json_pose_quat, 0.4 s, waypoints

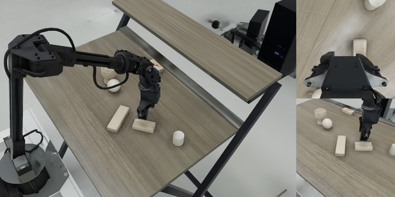R 342 -3 40, 2 0 -100, -81 -59 -2, 46. Camera 28 -466 657, 40 57 -72, 82 -57 0
{"arm": {"position": [0.342, -0.003, 0.040], "rotation": [0.005, -0.892, 0.452, -0.011], "gripper": 0.046}}

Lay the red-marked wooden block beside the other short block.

{"arm": {"position": [0.428, 0.112, 0.049], "rotation": [0.079, -0.771, 0.631, -0.045], "gripper": 0.048}}
